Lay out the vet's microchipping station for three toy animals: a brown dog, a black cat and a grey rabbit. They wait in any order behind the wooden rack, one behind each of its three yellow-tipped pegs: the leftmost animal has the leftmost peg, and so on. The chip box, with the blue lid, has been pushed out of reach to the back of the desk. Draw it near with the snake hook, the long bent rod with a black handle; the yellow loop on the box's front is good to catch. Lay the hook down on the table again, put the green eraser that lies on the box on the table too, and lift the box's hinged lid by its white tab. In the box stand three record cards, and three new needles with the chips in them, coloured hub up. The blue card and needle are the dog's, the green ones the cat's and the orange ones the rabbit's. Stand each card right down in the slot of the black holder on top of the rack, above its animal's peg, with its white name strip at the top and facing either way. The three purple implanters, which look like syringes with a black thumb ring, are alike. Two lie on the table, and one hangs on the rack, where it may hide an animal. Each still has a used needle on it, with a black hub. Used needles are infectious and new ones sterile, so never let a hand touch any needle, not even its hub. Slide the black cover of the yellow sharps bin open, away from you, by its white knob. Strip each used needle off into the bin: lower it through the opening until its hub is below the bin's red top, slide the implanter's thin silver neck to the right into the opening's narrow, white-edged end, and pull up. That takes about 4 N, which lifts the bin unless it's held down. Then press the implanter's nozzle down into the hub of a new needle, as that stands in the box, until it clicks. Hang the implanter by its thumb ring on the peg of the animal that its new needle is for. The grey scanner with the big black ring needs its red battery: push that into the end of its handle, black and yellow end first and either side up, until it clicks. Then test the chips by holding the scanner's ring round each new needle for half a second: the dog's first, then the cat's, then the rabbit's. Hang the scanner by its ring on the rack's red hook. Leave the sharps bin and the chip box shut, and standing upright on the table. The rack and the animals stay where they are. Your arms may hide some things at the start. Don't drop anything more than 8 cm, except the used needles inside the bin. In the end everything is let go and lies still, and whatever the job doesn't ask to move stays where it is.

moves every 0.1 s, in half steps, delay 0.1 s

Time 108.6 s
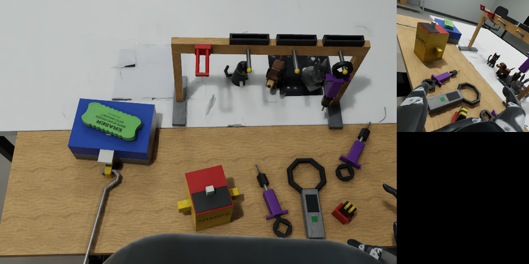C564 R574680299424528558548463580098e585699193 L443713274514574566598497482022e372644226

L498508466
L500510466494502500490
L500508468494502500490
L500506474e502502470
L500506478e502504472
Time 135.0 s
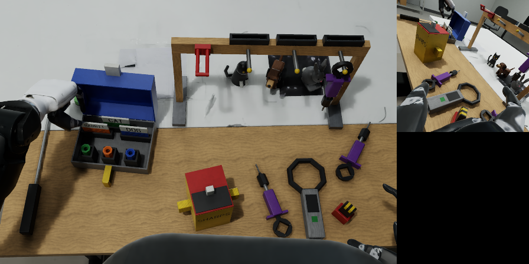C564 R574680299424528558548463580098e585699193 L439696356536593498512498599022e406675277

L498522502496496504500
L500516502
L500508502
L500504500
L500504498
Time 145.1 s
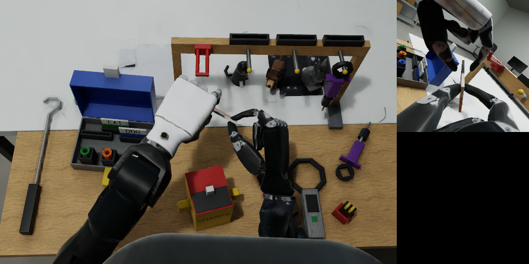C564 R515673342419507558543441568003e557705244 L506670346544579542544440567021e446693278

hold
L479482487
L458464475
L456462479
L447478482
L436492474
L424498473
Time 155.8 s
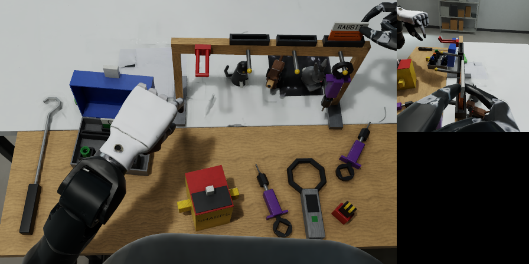C564 R572650377404528503502495600003e601648287 L490665338544579542544440567022e434693275

R500484500
R500480500
R500480502502498498500
R500484502
R498490502
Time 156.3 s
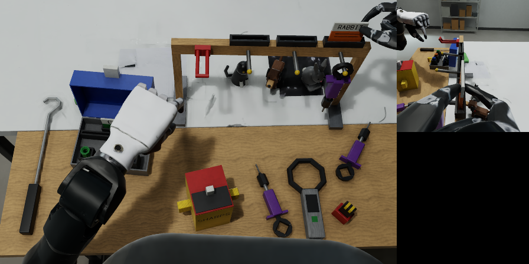C564 R572650377405530502501498600003e601647287 L490665338544579542544440567022e434693275

R500494502
R500498500
hold
R500504500
R500510500
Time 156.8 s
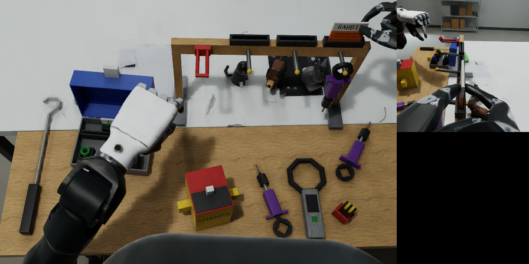C564 R572650377405530502501496600003e601647287 L490665338544579542544440567022e434693275

R500510498
R500508498
R500508498
R500508498
R500508498
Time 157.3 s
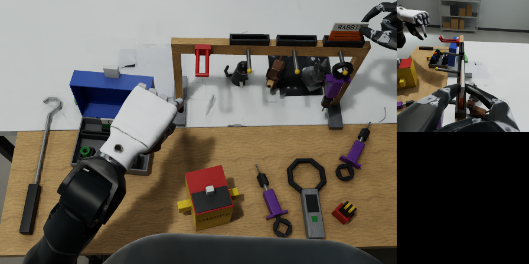C564 R572650377404529503501494600003e601647287 L490665338544579542544440567022e433694274

R500508498
R500508498
R500508498
R500508498
R500508500498500500520 L476518500489496493500
R500508498498500500520 L454536501477490484500
R518484499500500500512 L436548506470484478500
R538446501 L436554506470486478500
R530442506506502502500 L439556510470486478500
R517454507508504501500 L439556514472484476500
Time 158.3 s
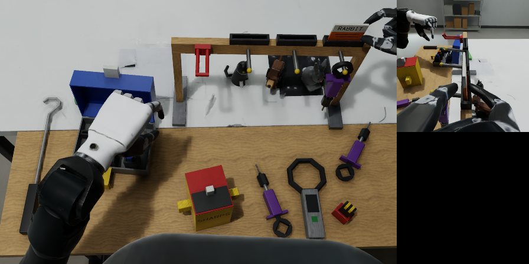C564 R576650376405530501501499600014e601646287 L479674339555578530528449581022e430696269

R504472504506502502500 L439556520472484476496e500518468
R500480504 L441556522472484476500e504516474
R502482504 L446554526474486474500
R502482504 L450552528476488474500
R502486504 L446548534476486474500
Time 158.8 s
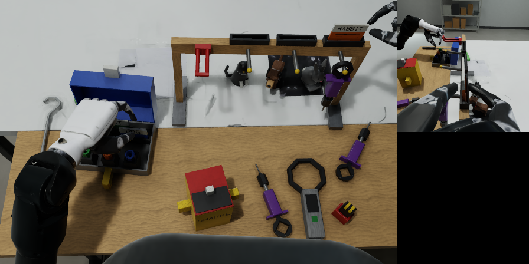C564 R576648376405530501501497600014e602644287 L466685345569569521508464593022e429699264

R500490502 L447546540478484473500
R500492502 L449540542480484475500e513498513
L458532537483488479500e513496517
L472520532487492481500
L489508521493496488500
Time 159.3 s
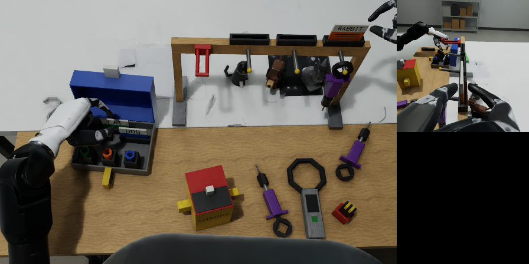C564 R576647377404530502501496600014e602644288 L455695352579558518492481598022e430699264

L487504519495496492500
L487504519495496490500
L485506521495494490500
L487504519497496492500
L489500515498496494500
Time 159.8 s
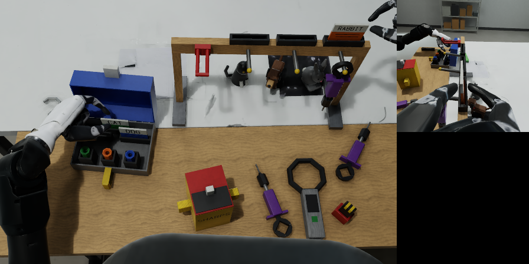C564 R576647377404530502501496600014e602644288 L452698356583553518487486598022e430697267

L491500515498496494500
L489500515498496494500e511496513
L489502515498498494500
L495500512
L503498508
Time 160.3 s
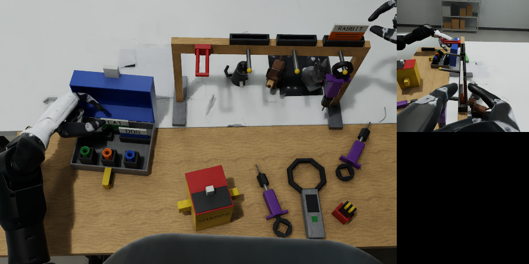C564 R576647377404530502501496600014e602644288 L449700358584551519484489598022e431697268

L500494504
L500494504
L500494504
L502494504
L502496502
hold
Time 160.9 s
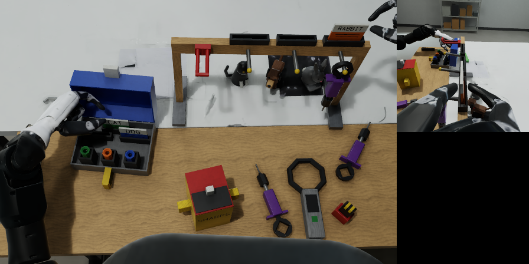C564 R576647377404530502501496600014e602644288 L449699359584550519484489598022e431696269

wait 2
L502510498
L502518498500498498500
L502524496
L502524496
L502520496
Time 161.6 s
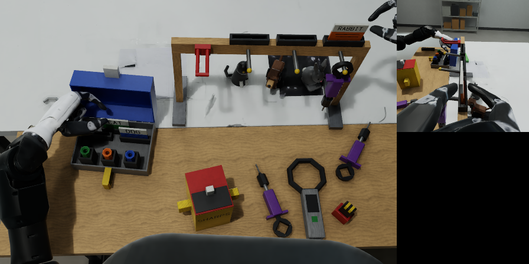C564 R576647377404530502501496600014e602644288 L450701359585550520484488598022e432697269

L500518496
L500520496
L502524496
L502518496
L500512496496500500479
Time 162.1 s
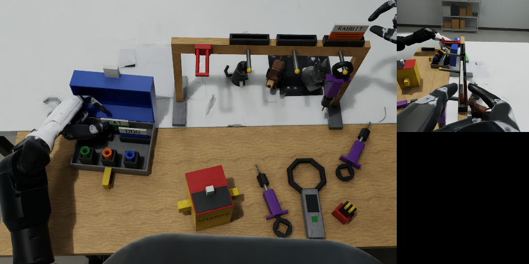C564 R576647377404530502501496600015e602644288 L450704359585549520484488598022e432697268

L500506498498500500479
L498506498
L498506498
L500506498
L500506498
L500506498
L500504498
L500504498
L500504498
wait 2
L498488500
L496472502500500502500
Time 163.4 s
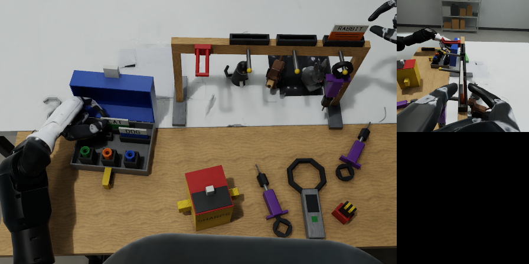C564 R576647377404530502501496600015e602644288 L450704359585549520484489598003e432697268

L498460502
L496452504
L504434496506500498500
L509420485510498493500
L519400483515498487500
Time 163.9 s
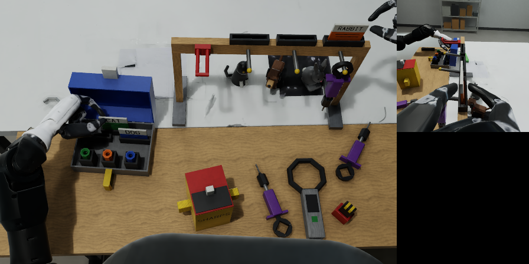C564 R576647377404530502501496600015e602644288 L450696356585549519483491598003e432697269

L527390482519498483500
L536384500519500479500
L537378515520502477500
L539378537518504477500
L540380551515504479500
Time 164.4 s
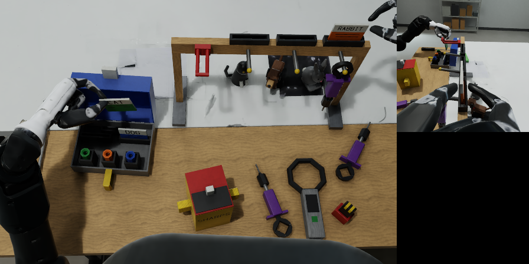C564 R576647377404530502501496600015e602644288 L457673357592532524480483597003e436694274

L542384563511508483500e540438587
L547384567509510485500e540428589
L553386571505510488500
L557388568503512492500
L565394568500514496500
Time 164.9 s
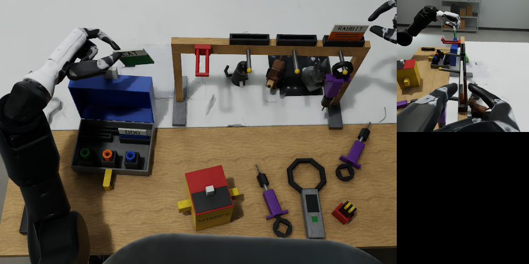C564 R576647377404530502501496600015e602644288 L467654371596521518485485598003e443680291

L571396565496514500500
L572412551496512504500
L571424539497510508500
L568438531495508508500e545418539
L575454519495506512500e556434528
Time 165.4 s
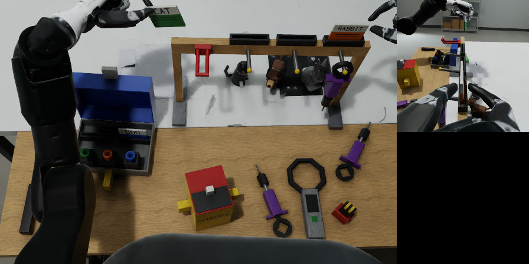C564 R576647377404530502501496600015e602644288 L481642383596528508494494600003e450661303

L589462506497506514500
L588472500497506514500
L584482492499502514500
L581486484503496516500
L591486478505498512500
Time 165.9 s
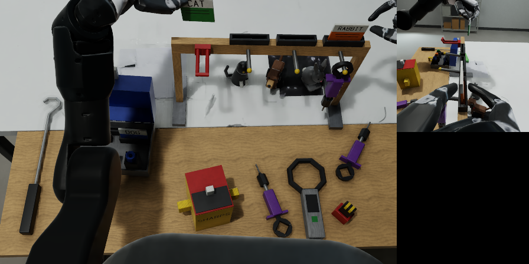C564 R576647377404530502501496600015e602644288 L496642384590544508492497600003e463653305

L596482473504500506500
L582482474504500504500
L571478477504500504500
L557480482
L545480485504500500500
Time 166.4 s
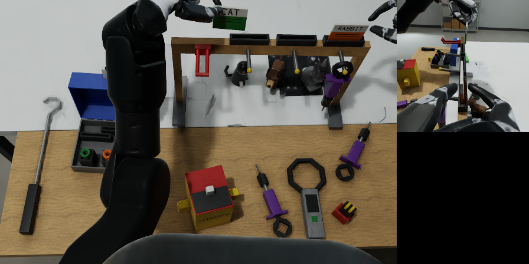C564 R576647377404530502501496600015e602644288 L512642380586550511490496599003e479654302

L531488490e547494483
L525492490504500500500e543496483
L529492490
L525492490504500500500
L518494495
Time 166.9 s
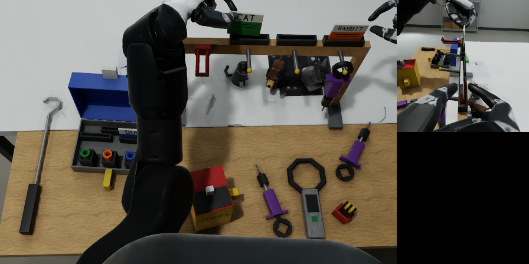C564 R576647377404530502501496600015e602644288 L517643378585551511490495599003e487653299

L514496495e533494486
L510496495e535490486
L516488495
L514484495
L504484500
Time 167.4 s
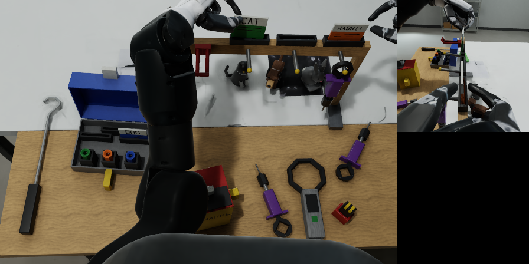C564 R576647377404530502501496600015e602644288 L519645378585551512489495599003e491653297

L500486500
L500486500
L500490500
L500494500
L500496500
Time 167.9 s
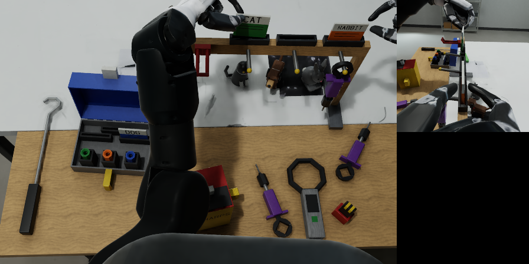C564 R576647377404530502501496600015e602644288 L519643378585550513489494599003e492653297

hold
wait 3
L500504498500494498500
L500508496500490494500
L502508496500494494500
L502512496
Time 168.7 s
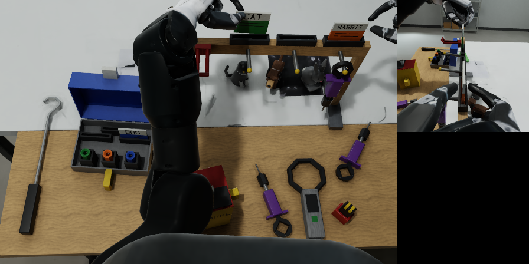C564 R576647377404530502501496600015e602644288 L519642377586549516485493599003e493653296

L500514498e512500493
L500516500e513500491
L506516498
L506518498
L500514498
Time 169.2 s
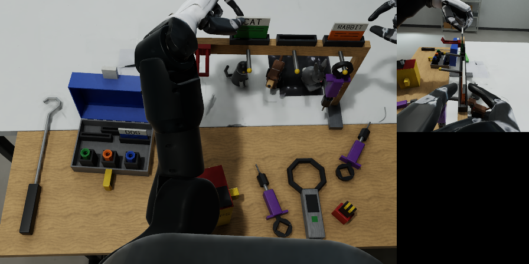C564 R576647377404530502501496600015e602644288 L519645377586548517485493599003e495654294

L498518498
L500520498
L500520498e512500493
L500516498e510498495
L504508498
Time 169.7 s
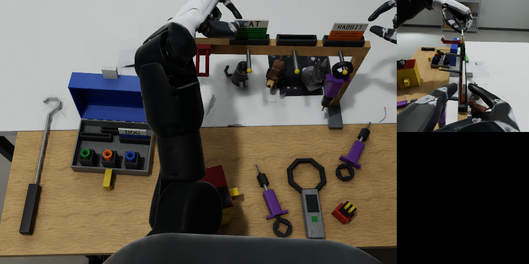C564 R576647377404530502501496600015e602644288 L518647377586548518484493598003e496655293

L504504500
L502504500
L502504500
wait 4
L500500500500502500520
L500500500500502500520
L500500500500500500512
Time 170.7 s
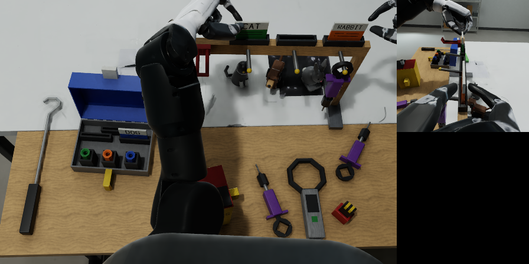C564 R576647377404530502501496600015e602644288 L519648377586548516485494599012e496655293

L500498500500500500505
hold
hold
L474478500504500500500
L450454497506502500500
L424460507514500499500
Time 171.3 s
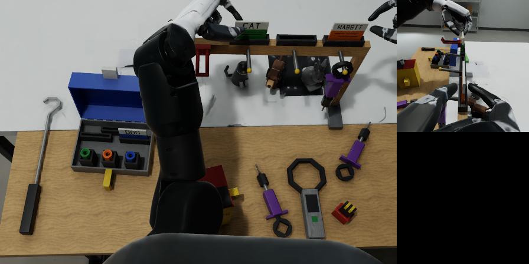C564 R576647377404530502501496600015e602644288 L516646376586548514487494599013e494655294

L415478516518500501500
L417502516516500501500
L417528512514500503500
L418542508514500505500
L416550508515498507500
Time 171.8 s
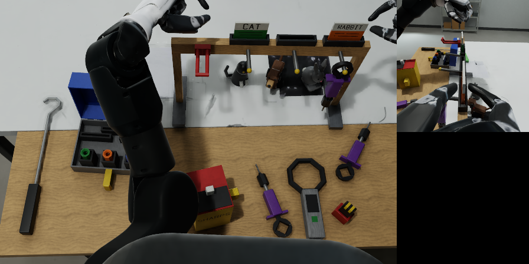C564 R576647377404530502501496600015e602644288 L500643378587546519491477597013e485659297

L440538506508496503500e446548498
L448544498506496506500e447554492
L441556488509496511500
L431568483509496513500
L451552489505496508500
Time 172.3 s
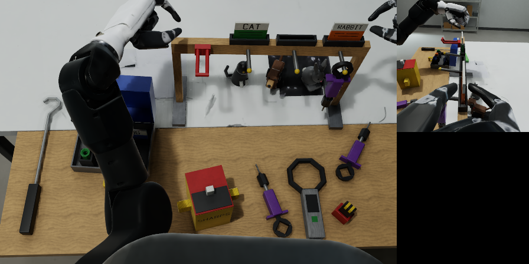C564 R576647377404530502501496600015e602644288 L488652376584549524492467594014e475670295

L459552481501498508500e454550477
L460552471503500510500e446558472
L446564466501498516500
L452556477499496510500
L464550470497498510500
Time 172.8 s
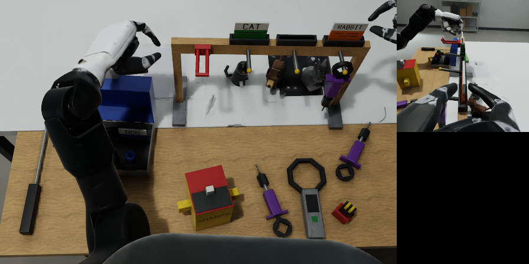C564 R576647377404530502501496600015e602644288 L479663371580555525494465593014e466681289

L467552460497502512500e449546463
L465554452497502514500e437552458
L460554467495498512500
L460552467493498511500
L467554458491504511500
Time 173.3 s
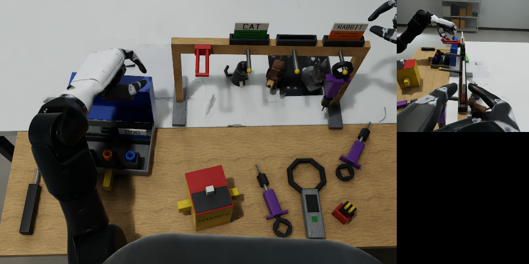C564 R576647377404530502501496600015e602644288 L473673363575562523499466594014e456690282

L466556450491506513500e435534458
L471546464493502511500e431528465
L462554471489502513500
L458560469485506513500
L462562469483508513500e428510471
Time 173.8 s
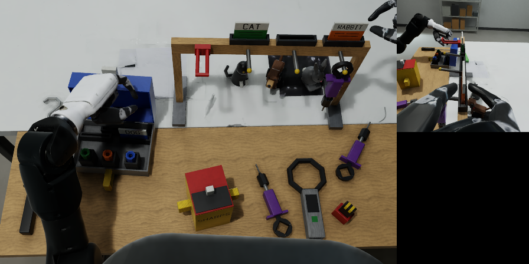C564 R576647377404530502501496600015e602644288 L467683354571569514507473596014e445695276

L470548476489504511500e430506473
L465544492489502511500
L468540502491502509500
L478534506490504507500e452488497
L486526505494504504500e450486497
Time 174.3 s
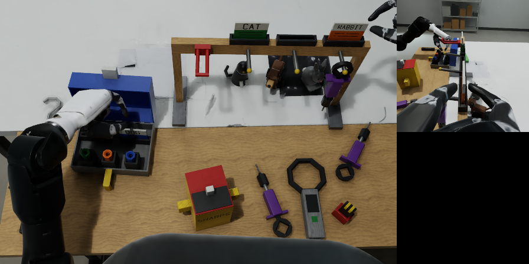C564 R576647377404530502501496600015e602644288 L464692351567574503515483597014e435695273

L478524506494502506500
L478520506494500504500
L486516503494502502500
L492514503e468486500
L492514505496502502500e464484500
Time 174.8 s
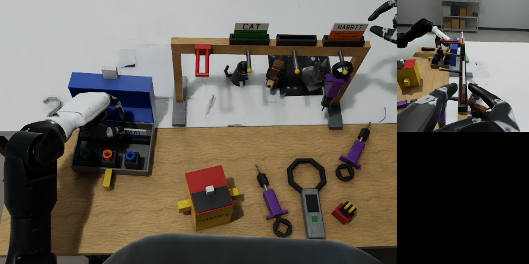C564 R576647377404530502501496600015e602644288 L461697352566575498517487598014e428693273

L484514505496500506500
L486508505
L496500504
hold
hold
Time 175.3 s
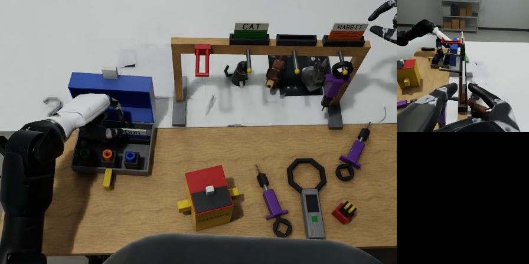C564 R576647377404530502501496600015e602644288 L460699352564577497518489598014e424691273

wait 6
L500510498
L500518498
L502522496
L502524494
L502520494e485500491
L502520496e483498491
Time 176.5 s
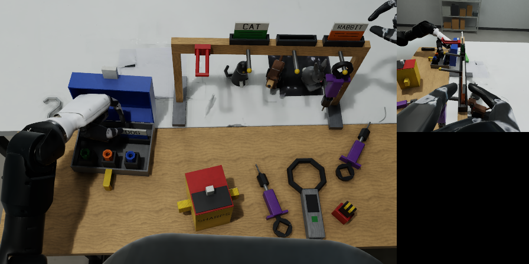C564 R576647377404530502501496600015e602644288 L461702353564576498518488598014e424692272

L496520496
L492520497
L498516494
L500510496498500498483
L500506496498500498483
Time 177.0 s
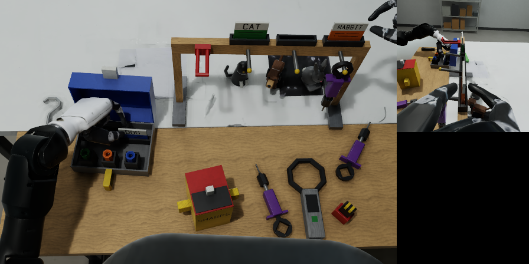C564 R576647377404530502501496600015e602644288 L460705353564577498517489598007e423692271

L502504496
L502504496
L502504496
L500502498
L500502498
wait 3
L500486500
L500470500
L500462502
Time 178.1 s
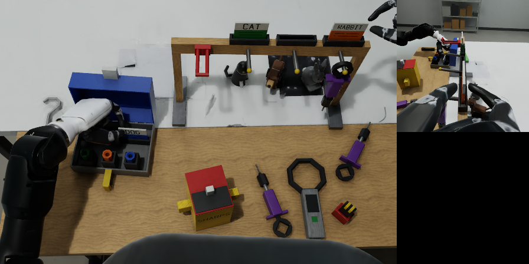C564 R576647377404530502501496600015e602644288 L460705352565576496517491598003e422691271

L500454506
L494436500508498501500
L490422495508498499500e471476510
L480402503514494499500e463468517
L467392518516490503500
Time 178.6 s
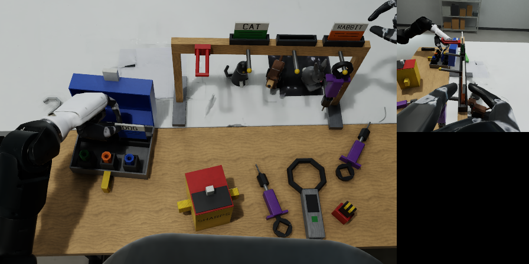C564 R576647377404530502501496600015e602644288 L459691350566575499515488598003e419688274

L472380532520488503500
L481374543522488500500
L498374552522488498500
L508376558522488496500
L522376563522490496500
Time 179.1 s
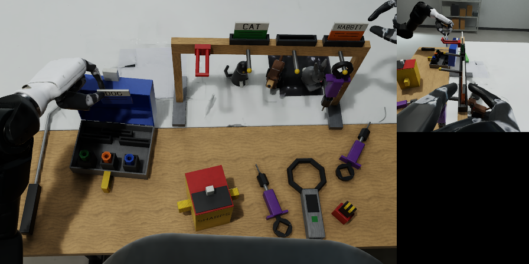C564 R576647377404530502501496600015e602644288 L455667359565574515506475597003e418678283

L530380564520490497500
L547384567520492497500
L557388568520494497500
L569394567518494497500e589442568
L577400565516496497500e603442563
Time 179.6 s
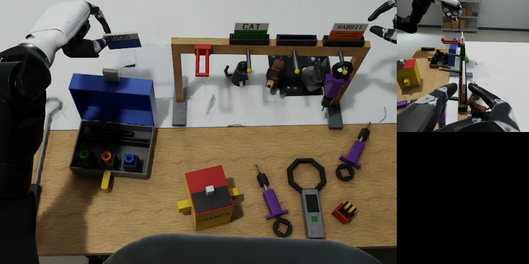C564 R576647377404530502501496600016e602644288 L462645374564571531495463593003e427666296

L592418550512502493500
L589434542508504495500
L577442539508502497500
L548458523506500500500e566472520
L551462518e573474515
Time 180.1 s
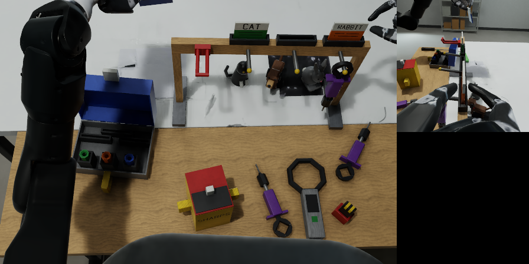C564 R576647377404530502501496600016e602644288 L477633384565568535494459591003e444656305

L570466521
L588464526
L559466516
L557470512502504500500e561468506
L563474516e570464503
